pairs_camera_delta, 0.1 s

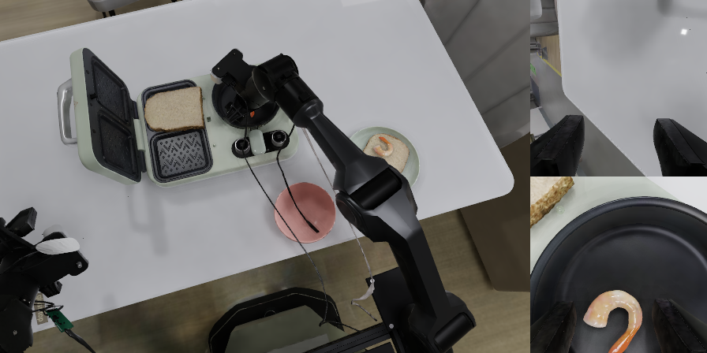R -53 -169 778, -33 1 95, 66 -72 23, 53. L -383 91 569, -29 -49 82, 22 80 55, 49. Camera 763, -1 -31 -95

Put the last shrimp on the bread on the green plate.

R: position x=-3 y=+1 z=+13 rotation rx=+0.1 ry=+0.2 rz=+0.4 grip=-1 | L: position x=+0 y=+0 z=+0 grip=+1
